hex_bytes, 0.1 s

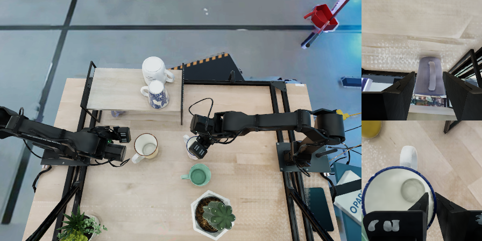R 82 810 224, -30 95 6, 61 14 78, 7. L -295 805 279, 5 72 69, -100 5 1, 37. Camera 899, -1 93 36, 100 1 0

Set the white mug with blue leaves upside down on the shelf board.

800800800800800800FFF7B37B27AB86C82B7B5788
